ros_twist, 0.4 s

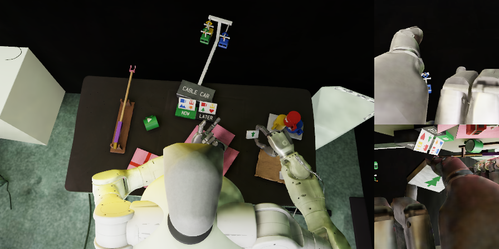R 395 -277 137, 49 62 -61, -81 6 -59, 32, tips -33 -76 200, -30 -115 200, -16 -76 100, 4 -80 92, 22 -87 79. L 417 -73 208, 51 -32 80, 37 -76 -54, 70, tips -44 66 199, -43 148 198, -12 79 98, 5 80 91, 25 86 80. Camera 5 4 1310, 34 2 -94, 4 -100 -1

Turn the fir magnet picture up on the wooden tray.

right_twist: {linear: {x: -0.113, y: -0.122, z: -0.046}, angular: {x: -0.48, y: 0.59, z: 0.27}}
right_gripper: {position: 0.000}
right_thumb: {thumb_x: 0.000, thumb_y: 0.000, thumb_z: 0.000}
right_index: {index_x: 0.000, index_y: 0.000, index_z: 0.000}
right_middle: {middle_x: 0.000, middle_y: 0.000, middle_z: 0.000}
right_ring: {ring_x: 0.000, ring_y: 0.000, ring_z: 0.000}
right_little: {little_x: 0.000, little_y: 0.000, little_z: 0.000}
left_twist: {linear: {x: 0.000, y: 0.000, z: 0.000}, angular: {x: 0.00, y: 0.00, z: 0.00}}
left_gripper: {position: 0.072}
left_thumb: {thumb_x: 0.000, thumb_y: 0.000, thumb_z: 0.000}
left_index: {index_x: 0.000, index_y: 0.000, index_z: 0.000}
left_middle: {middle_x: 0.000, middle_y: 0.000, middle_z: 0.000}
left_ring: {ring_x: 0.000, ring_y: 0.000, ring_z: 0.000}
left_little: {little_x: 0.000, little_y: 0.000, little_z: 0.000}
